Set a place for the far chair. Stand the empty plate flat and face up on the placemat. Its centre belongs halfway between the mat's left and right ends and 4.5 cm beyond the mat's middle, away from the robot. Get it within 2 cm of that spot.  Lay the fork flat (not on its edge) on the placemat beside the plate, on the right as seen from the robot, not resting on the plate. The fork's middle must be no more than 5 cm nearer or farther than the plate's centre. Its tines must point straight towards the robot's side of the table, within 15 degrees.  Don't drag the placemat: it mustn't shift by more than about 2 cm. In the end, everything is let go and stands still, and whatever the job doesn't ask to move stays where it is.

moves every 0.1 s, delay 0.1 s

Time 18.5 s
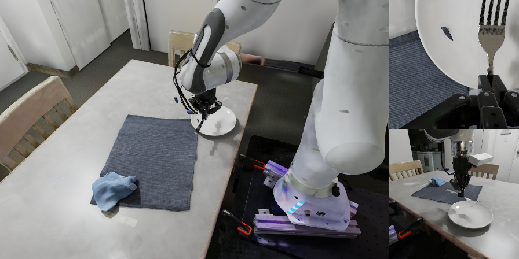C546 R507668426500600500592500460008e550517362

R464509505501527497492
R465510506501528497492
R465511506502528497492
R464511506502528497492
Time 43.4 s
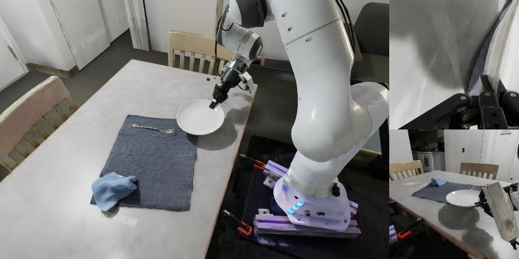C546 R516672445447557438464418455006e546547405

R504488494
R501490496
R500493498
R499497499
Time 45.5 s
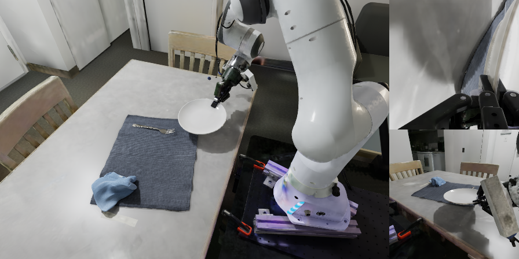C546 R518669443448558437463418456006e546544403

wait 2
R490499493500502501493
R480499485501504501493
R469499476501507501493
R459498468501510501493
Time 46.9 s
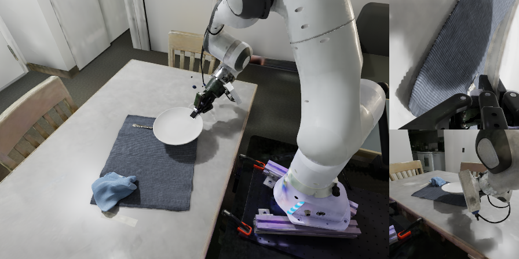C546 R494669427438555445459417463006e541537392

R466494466501513498493
R470493469502512497493
R469493467501512497493
R469493466501513497493
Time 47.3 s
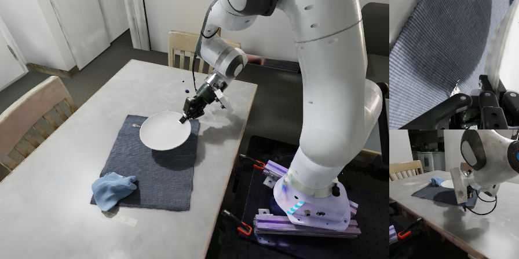C546 R484669420433555450456417466006e540533387

R473494469501512498493
R473495467501512497493
R472496466501513497493
R476496469501512497493
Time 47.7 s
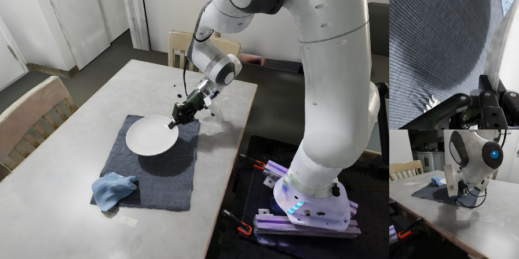C546 R473668412429555456454416470006e538530382

R478503470501511496493
R483510473501511496493
R491511480501509496493
R498517485501507497493
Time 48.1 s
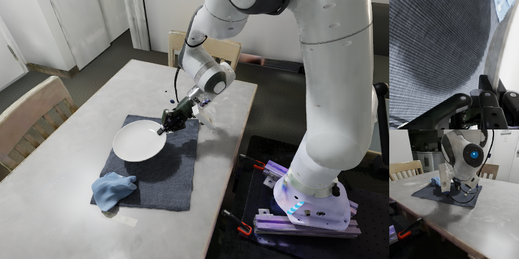C546 R463669405425555462452416474006e536529377

R503521490501504497493
R506525494502503497493
R506523495502502497493
R504521497503502497493
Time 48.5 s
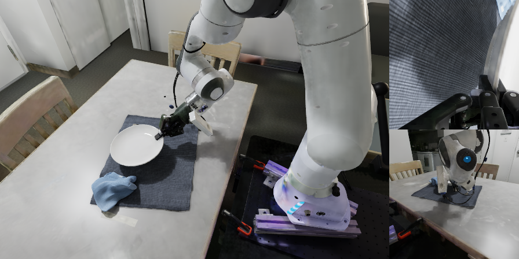C546 R462673402425555464450416477006e534531377

R503518498503502498493
R502517498503501498493e496506506
R503517498502501498493
R504517499502501498493
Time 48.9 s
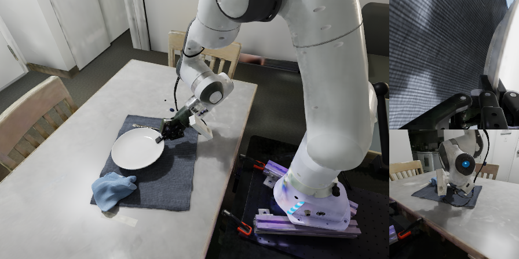C546 R462677401425555464450417477006e532533379

R505517500503502498493
R505516500503502498493
R504512499503502498493
R504509499502501498493
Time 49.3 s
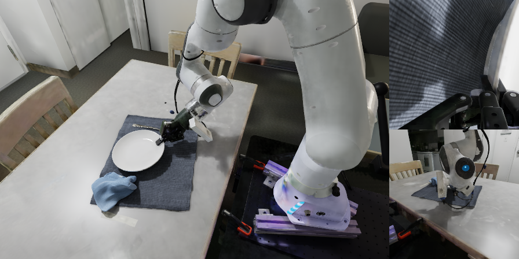C546 R462680401425555464450417477006e531535380

R504507499502501498493
R505506499502502498493
R505506499502502498493
R505505499502501498493
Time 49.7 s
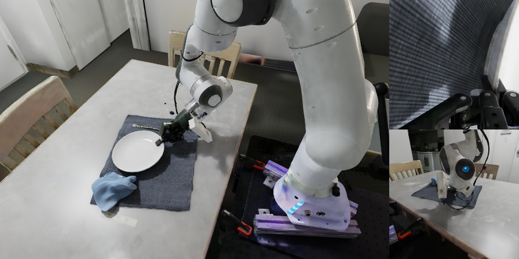C546 R462681402425555464450417477006e530536381

R505503498
R505502498
R505502498
R505502498
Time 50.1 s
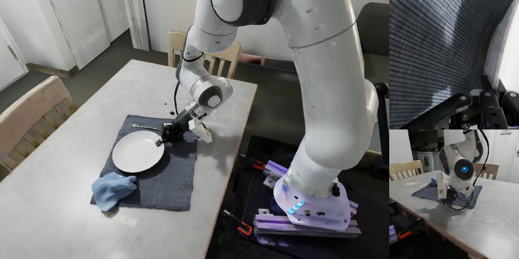C546 R462681402425556465449417476006e530536381

R505502498
R505502498
R505502498
R504502498
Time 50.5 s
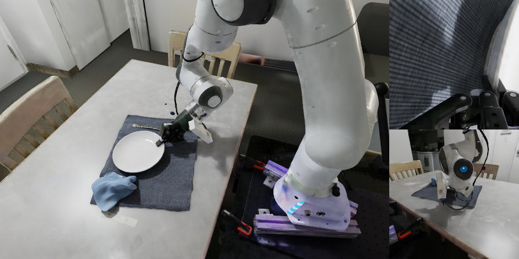C546 R462681401425556466449417476006e530536381

R503502499
R502502499
R502502499
R501502499
R501502499
R501502499
R501502499
R501502499
R501502499
R501502500
R501502500
R501502500500500499524
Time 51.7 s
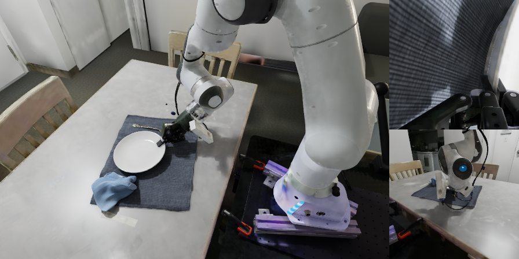C546 R463681401425557466448418476006e531535380

R501502500500500499524
R500501499500500500524
R495496500499500502515
R494496502499500502507
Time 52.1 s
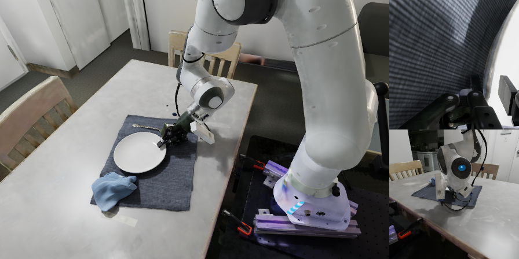C546 R464682401426559466447419475027e530535380

R497499503
R497499503
R497499503
R497499503
R497499502
R497499502
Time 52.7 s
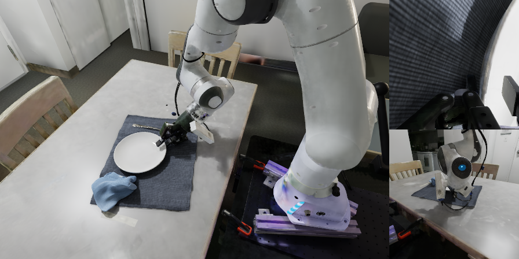C546 R464682401426558466447419475031e531535380

R497499501
R505496504
R514492507
R522487510
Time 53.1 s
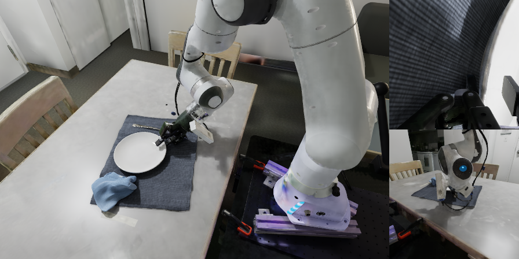C546 R464682402426558466448418475031e531535380

R526481511
R525465508
R523450504
R520434501
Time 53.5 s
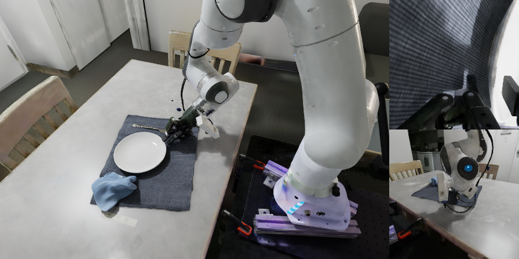C546 R470680407426558466448419474031e534534381

R519423498
R517426496
R517433494
R515454492
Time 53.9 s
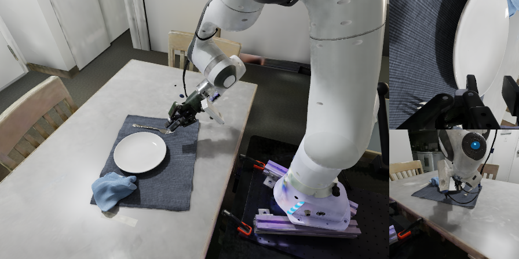C546 R473663410426557465449418475031e544524376

R512472491
R510486492
R508494493
R507496494
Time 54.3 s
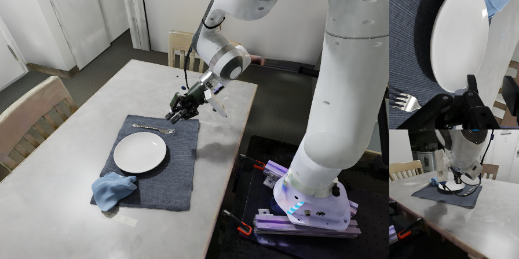C546 R475655409425556465450417475031e551519371

R506496495
R505495496
R503494497
R501495497
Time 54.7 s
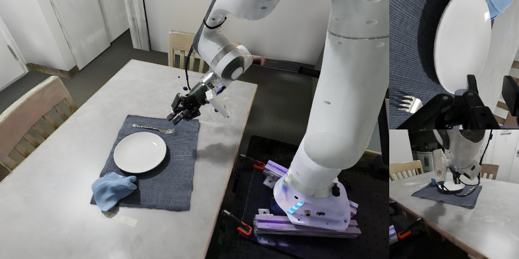C546 R476655408426557466448418476031e552518370

R499498498
hold
R499502500
R500503501
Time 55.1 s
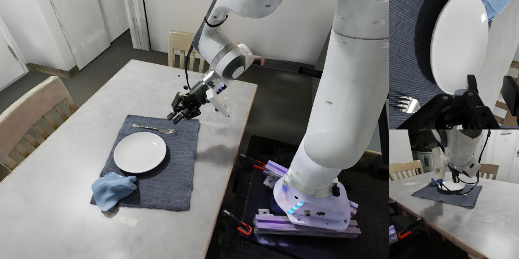C546 R476653407426557466448418476031e554517369

R500503502
R500502502
R500502502
R499502501
R499502501
R499502501
R499502501
R499502501
R499501501
R498501501
R498500502
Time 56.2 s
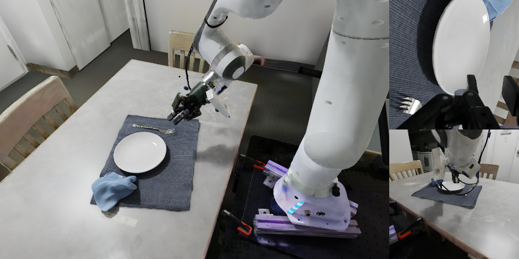C546 R477654407426558466447418476031e553517369

R498500502
R499500501
R499500501
hold
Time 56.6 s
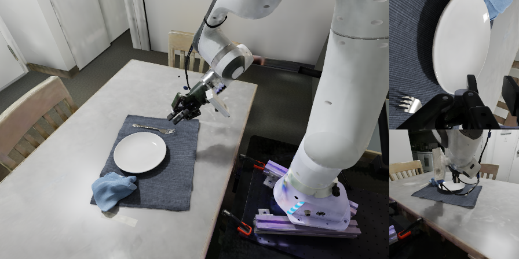C546 R477654408426558466447418476031e553518370

hold
hold
hold
hold
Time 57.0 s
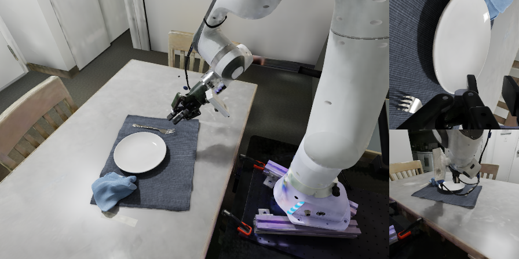C546 R476654408426558466447418476031e553518370

hold
hold
hold
hold
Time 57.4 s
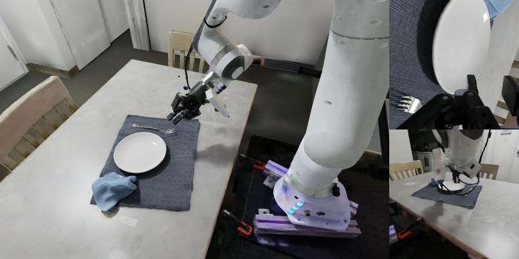C546 R476654408426558466448418476031e553518370

hold
hold
hold
hold
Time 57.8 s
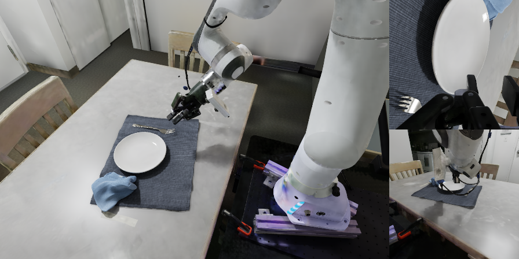C546 R476654408426557466448418476031e553518370

done
